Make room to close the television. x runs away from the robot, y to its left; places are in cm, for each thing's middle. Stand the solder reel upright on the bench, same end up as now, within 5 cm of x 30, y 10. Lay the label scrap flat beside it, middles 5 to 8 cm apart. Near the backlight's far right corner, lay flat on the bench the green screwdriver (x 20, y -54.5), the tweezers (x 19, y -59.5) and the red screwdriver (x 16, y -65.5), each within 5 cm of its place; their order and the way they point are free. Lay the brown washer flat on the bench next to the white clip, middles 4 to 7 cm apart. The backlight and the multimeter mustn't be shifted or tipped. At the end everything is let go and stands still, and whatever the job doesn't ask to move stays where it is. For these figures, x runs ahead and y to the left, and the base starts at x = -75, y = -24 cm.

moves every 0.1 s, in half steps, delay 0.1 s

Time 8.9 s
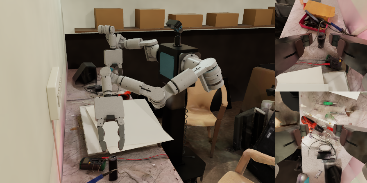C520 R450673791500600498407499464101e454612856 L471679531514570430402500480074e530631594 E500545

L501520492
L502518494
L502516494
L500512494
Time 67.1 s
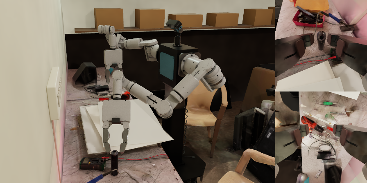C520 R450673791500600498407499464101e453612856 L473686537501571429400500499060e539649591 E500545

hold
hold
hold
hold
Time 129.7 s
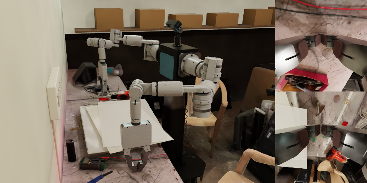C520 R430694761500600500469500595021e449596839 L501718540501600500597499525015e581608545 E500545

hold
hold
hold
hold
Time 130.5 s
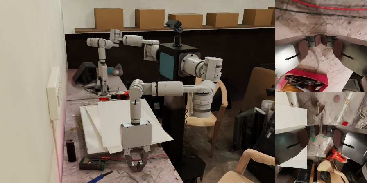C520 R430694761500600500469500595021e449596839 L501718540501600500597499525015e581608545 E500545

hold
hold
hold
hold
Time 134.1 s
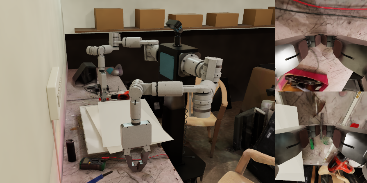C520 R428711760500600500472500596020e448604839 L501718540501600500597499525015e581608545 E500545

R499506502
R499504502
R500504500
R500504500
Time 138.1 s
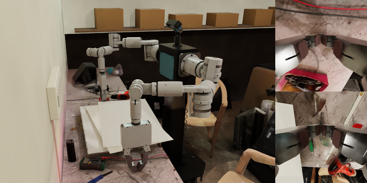C520 R428715760500600500472500596020e448606839 L501718540501600500597499525015e581608545 E500545

hold
hold
hold
hold
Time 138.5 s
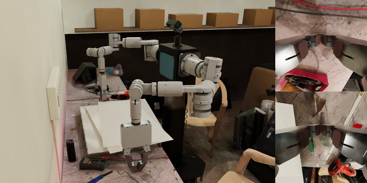C520 R428715760500600500472500596020e448606839 L501718540501600500597499525015e581608545 E500545

hold
hold
hold
hold
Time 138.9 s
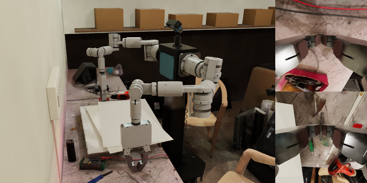C520 R428715760500600500472500596021e448606839 L501718540501600500597499525015e581608545 E500545

hold
hold
hold
hold
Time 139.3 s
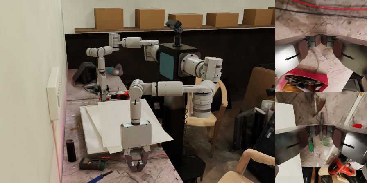C520 R428715760500600500472500596022e448606839 L501718540501600500597499525015e581608545 E500545

hold
hold
hold
hold
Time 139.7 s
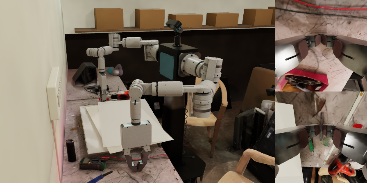C520 R428715760500600500472500596021e448606839 L501718540501600500597499525015e581608545 E500545

hold
hold
hold
hold
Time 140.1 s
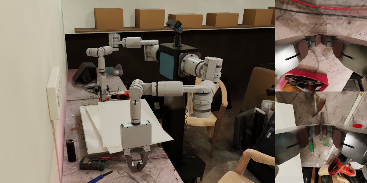C520 R428715760500600500472500596020e448606839 L501718540501600500597499525015e581608545 E500545

hold
hold
hold
hold
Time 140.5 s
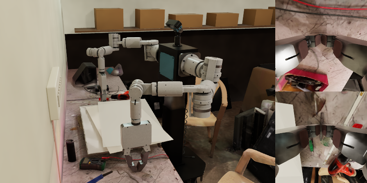C520 R428715760500600500472500596019e448606839 L501718540501600500597499525015e581608545 E500545

hold
hold
hold
hold
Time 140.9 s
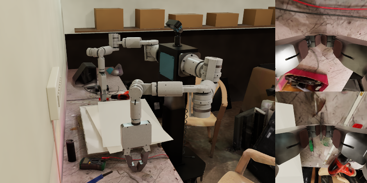C520 R428715760500600500472500596019e448606839 L501718540501600500597499525015e581608545 E500545

hold
hold
hold
hold
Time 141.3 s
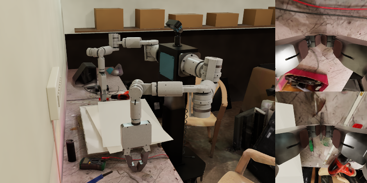C520 R428715760500600500472500596020e448606839 L501718540501600500597499525015e581608545 E500545

R500502500
R499502502
R499504502
R500506500
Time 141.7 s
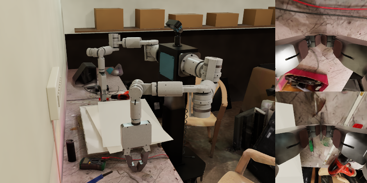C520 R428715760500600500472500596019e448606839 L501718540501600500597499525015e581608545 E500545

R499506502
R499504502
R499504502500500500505
hold
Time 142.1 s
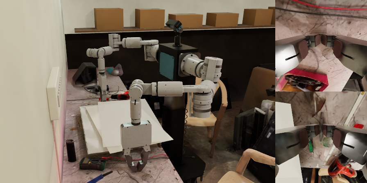C520 R428716761500600500472500596022e448606840 L501718540501600500597499525015e581608545 E500545

hold
hold
hold
hold
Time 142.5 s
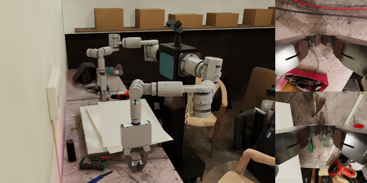C520 R428716761500600500472500596022e448606840 L501718540501600500597499525015e581608545 E500545

hold
hold
hold
hold
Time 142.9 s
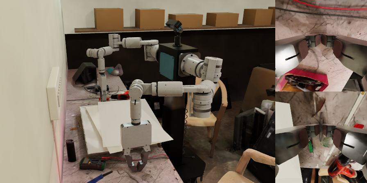C520 R428716761500600500472500596023e448606840 L501718540501600500597499525015e581608545 E500545

hold
hold
hold
hold
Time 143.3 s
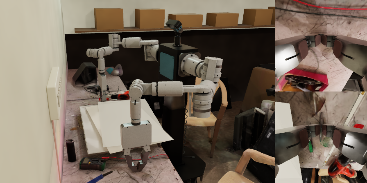C520 R428716761500600500472500596020e448606840 L501718540501600500597499525015e581608545 E500545

hold
hold
hold
hold
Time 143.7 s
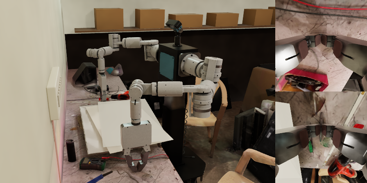C520 R428716761500600500472500596020e448606840 L501718540501600500597499525015e581608545 E500545

R500502500
hold
hold
hold
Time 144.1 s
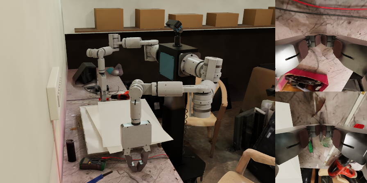C520 R428716761500600500472500596021e448606840 L501718540501600500597499525015e581608545 E500545

hold
hold
hold
hold
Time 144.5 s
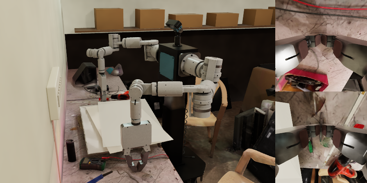C520 R428717761500600500472500596022e448606840 L501718540501600500597499525015e581608545 E500545

hold
hold
hold
hold
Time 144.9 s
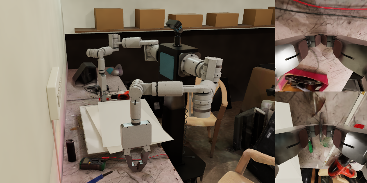C520 R428717761500600500472500596023e448606840 L501718540501600500597499525015e581608545 E500545

hold
hold
hold
hold
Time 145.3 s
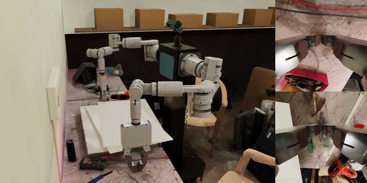C520 R428717761500600500472500596022e448606840 L501718540501600500597499525015e581608545 E500545

hold
hold
R502502501
hold
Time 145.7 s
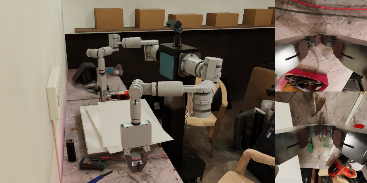C520 R428717761500600500472500596021e448607840 L501718540501600500597499525015e581608545 E500545

hold
hold
hold
hold
